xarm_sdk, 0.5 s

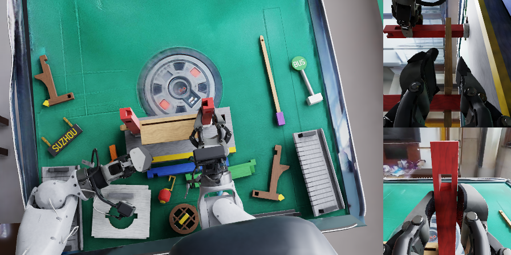R 418 -30 195, 96 1 26, 1 -100 0, 26. L 337 129 94, 26 -97 1, 0 -1 -100, 20. Camera 216 33 1147, 17 -2 -98, -13 -99 0
right.set_servo_cartesian([418.2, -29.5, 195.2, 0.6, -74.6, 179.8])
right.set_gripper_position(184)
left.set_servo_cartesian([337.3, 129.5, 94.5, -89.7, -0.1, -165.1])
left.set_gripper_position(139)

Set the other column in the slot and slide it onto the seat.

right.set_servo_cartesian([418.4, -26.3, 195.2, 0.4, -74.7, 180.7])
right.set_gripper_position(301)
left.set_servo_cartesian([337.3, 129.5, 94.4, -89.6, -0.1, -165.0])
left.set_gripper_position(129)
